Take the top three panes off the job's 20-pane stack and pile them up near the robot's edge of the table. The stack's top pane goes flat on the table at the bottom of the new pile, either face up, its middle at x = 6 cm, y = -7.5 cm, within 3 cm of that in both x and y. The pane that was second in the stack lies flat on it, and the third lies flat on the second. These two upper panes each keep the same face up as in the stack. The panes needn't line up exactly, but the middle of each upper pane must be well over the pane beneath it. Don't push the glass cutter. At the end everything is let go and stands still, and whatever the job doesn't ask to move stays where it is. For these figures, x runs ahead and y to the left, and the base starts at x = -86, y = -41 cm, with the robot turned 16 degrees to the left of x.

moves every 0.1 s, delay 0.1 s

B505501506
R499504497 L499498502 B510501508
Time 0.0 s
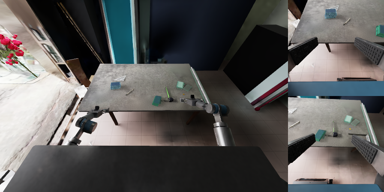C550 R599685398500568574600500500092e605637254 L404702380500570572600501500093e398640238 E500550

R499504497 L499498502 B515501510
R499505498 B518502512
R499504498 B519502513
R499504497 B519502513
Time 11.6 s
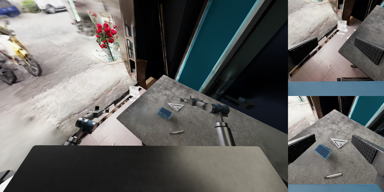C550 R600685398500567574600500500092e605637254 L404702380500570572600501500093e398640237 E500550

B519501513
B519501513
B519501514
B520501514
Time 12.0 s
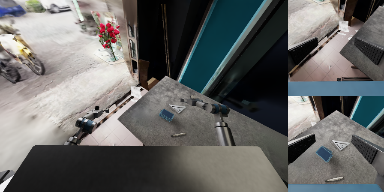C550 R600685398500567574600500500092e605637254 L404702380500570572600501500093e398640237 E500550

B515501510
B510501506
B505500503
hold
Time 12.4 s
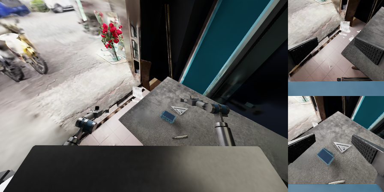C550 R600685398500567574600500500092e605637254 L404702380500570572600501500093e398640237 E500550

hold
hold
R503508494499501501500e500500496
R510528477495504504500e500502486
R519554453489508508500e500504474
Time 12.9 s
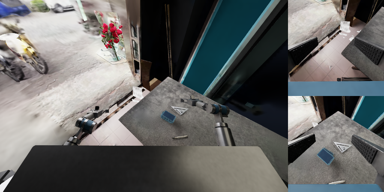C550 R601689394500569572600503498092e605638250 L404702380500570572600501500093e398640237 E500550

R528576428485513512500e500504461
R535589404482517513500e500503449
R541595379479520513500e501499441
R543591361478523513500e501494437
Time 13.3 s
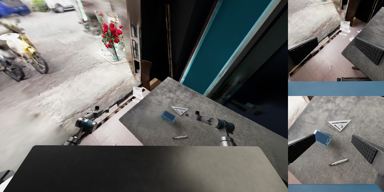C550 R613721362500583556596516476092e605639235 L404702380500570572600501500093e398640238 E500550

R545581347478525512500e501488435
R527543407487514506500e501491461
R526534403488515505500e501488462
R538539361483523506500e501481448
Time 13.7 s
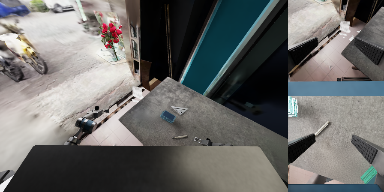C550 R628750310499595532581520445092e606635212 L404702380500570572600501500093e398640238 E500550

R524525404488514503500e501486466
R522514411490514502500e501485469
R531511384487520502500e502478461
R531507375486519501500e502476461
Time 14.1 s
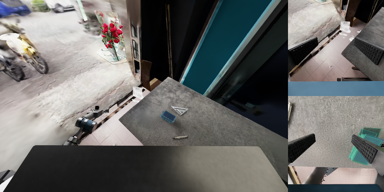C550 R640760264499599514562511422092e605629197 L404702380500570572600501500093e398640238 E500550

R522500409490513500500e502481472
R513498447494508500500e502488484
R505498480498503500500e501495494
R501499497
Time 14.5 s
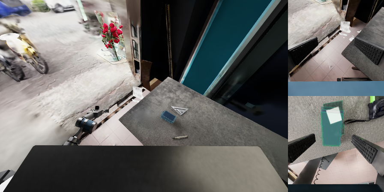C550 R648761230500600500547500412092e606622185 L404702380500570572600501500093e398640238 E500550

hold
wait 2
R502506501e501503504
R504520504e504510515
R505533508500501500500e506516526
